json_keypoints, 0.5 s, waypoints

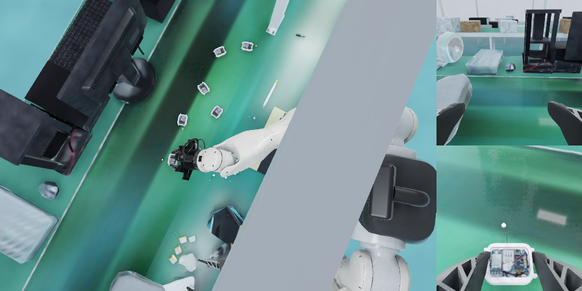R 610 -60 32, 72 0 -70, 0 -100 0, 44. L 459 299 255, 92 -28 -26, -29 -96 0, 82. Camera 427 61 1336, 2 -15 -99, -99 -13 0
{"right": {"points": [524.3, -59.8, 115.7, 610.6, -28.5, 32.1, 610.3, -92.2, 32.3]}, "left": {"points": [348.3, 331.9, 286.5, 444.5, 249.5, 255.3, 473.9, 347.6, 255.1]}}

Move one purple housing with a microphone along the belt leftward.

{"right": {"points": [524.4, -55.5, 111.9, 610.7, -46.1, 28.5, 610.6, -66.1, 28.5]}}
